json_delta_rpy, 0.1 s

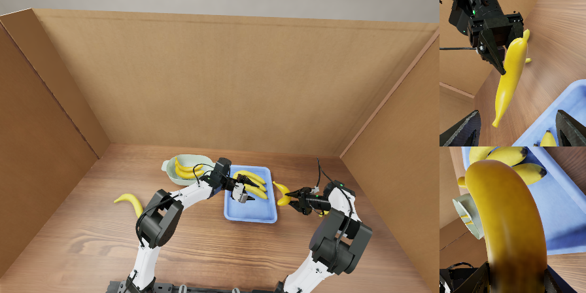R 362 -320 153, 40 71 -58, -63 -25 -73, 36. L 358 -160 196, -14 -96 -24, -62 27 -74, 58. Camera -49 -19 901, 69 3 -72, 6 -100 2

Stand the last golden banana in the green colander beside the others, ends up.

{"right": {"position": {"x": 0.8, "y": 6.2, "z": 1.3}, "rotation": {"roll": 1.4, "pitch": -0.5, "yaw": 0.4}, "grip": 0.00}, "left": {"position": {"x": -0.4, "y": -1.4, "z": 1.9}, "rotation": {"roll": -0.6, "pitch": -0.5, "yaw": -0.4}}}
